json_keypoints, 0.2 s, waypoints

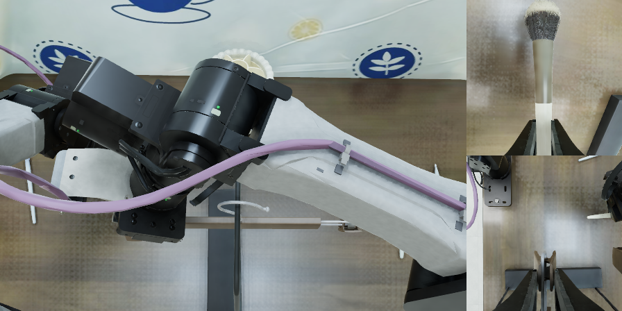R 122 109 289, 0 42 -91, 100 1 0, 13. L 279 186 88, 15 -24 -96, 25 -93 28, 10. Camera -83 -8 808, 48 1 -88, 2 -100 0
{"right": {"points": [122.1, 58.3, 398.3, 105.7, 108.4, 289.3, 138.2, 108.7, 289.4]}, "left": {"points": [260.5, 215.3, 203.3, 282.3, 171.9, 92.5, 274.8, 200.0, 84.1]}}

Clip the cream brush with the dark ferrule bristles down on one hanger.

{"right": {"points": [126.3, 62.6, 392.1, 114.7, 111.3, 282.5, 135.4, 111.6, 282.4]}, "left": {"points": [243.5, 221.0, 222.6, 245.8, 170.6, 113.2, 237.0, 187.5, 107.1]}}
